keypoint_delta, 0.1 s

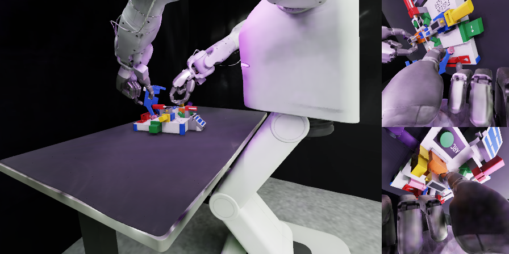R -56 133 956, -7 99 -9, 96 4 -27, 16, tips -36 -83 196, -33 -105 195, -18 -75 99, 1 -78 90, 19 -87 80. L -183 102 794, 48 83 29, -88 47 12, 35, tips -46 74 198, -44 118 199, -17 75 101, 3 76 93, 21 82 84. Camera 243, 0 26 97, 100 0 0

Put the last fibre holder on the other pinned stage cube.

R500501500515501496485500505t500500500i500500500 L500500500496502500504498499t500501500i500499500r500500500
